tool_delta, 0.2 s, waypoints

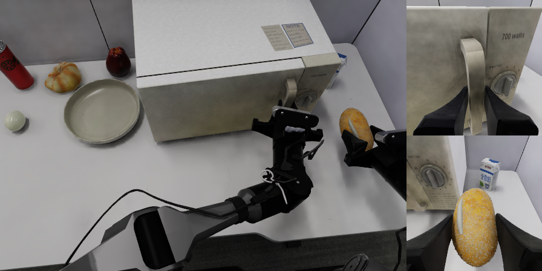R 350 553 300, -16 42 89, 98 1 18, 54. L 188 534 359, 17 22 96, 98 2 -17, 20. Camera 686, 0 88 47, 100 0 0

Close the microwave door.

R501499500500500499499 L492504468486500503480
